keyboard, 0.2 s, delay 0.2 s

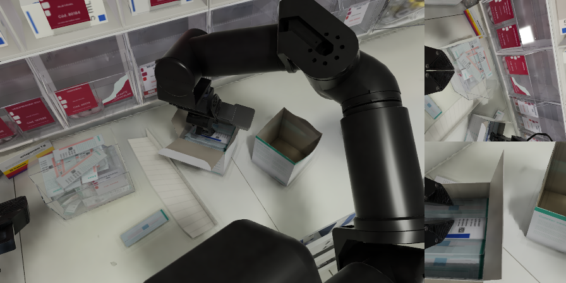R 9 683 579, 16 89 43, -32 46 -83, 20. L -294 460 218, -1 61 80, 100 0 1, 0. Camera 796, 1 79 61, 100 -1 0

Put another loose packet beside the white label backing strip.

R> f1 w1 k1 e1
